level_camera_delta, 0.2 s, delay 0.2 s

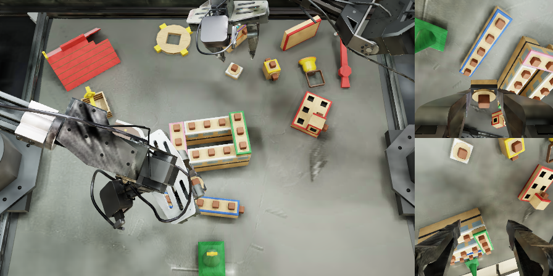R 61 697 473, 22 91 -36, 96 -27 -9, 53. L -21 692 198, 32 94 11, -41 3 91, 30. Camera 839, 0 92 38, 100 0 0

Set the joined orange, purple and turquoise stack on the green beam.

R495488516518508496501 L484521504500520500470
